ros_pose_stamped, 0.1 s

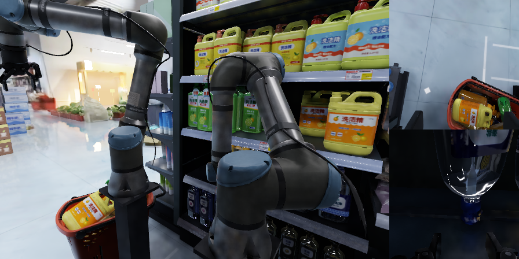R 604 -131 212, 94 -8 32, 9 100 -1, 54. L -184 667 530, 7 36 -93, 99 10 12, 88. Camera -396 -396 538, 77 60 -21, 61 -79 0
right_pose: {position: {x: 0.6036, y: -0.1312, z: 0.2118}, orientation: {x: 0.023, y: 0.581, z: -0.036, w: 0.812}}
right_gripper: {position: 0.0542}
left_pose: {position: {x: -0.1841, y: 0.6672, z: 0.5304}, orientation: {x: -0.652, y: -0.735, z: -0.161, w: 0.092}}
left_gripper: {position: 0.0876}

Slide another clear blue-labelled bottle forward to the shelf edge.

right_pose: {position: {x: 0.6085, y: -0.1277, z: 0.2118}, orientation: {x: 0.022, y: 0.581, z: -0.036, w: 0.813}}
right_gripper: {position: 0.0541}
left_pose: {position: {x: -0.1840, y: 0.6671, z: 0.5302}, orientation: {x: -0.651, y: -0.736, z: -0.161, w: 0.092}}
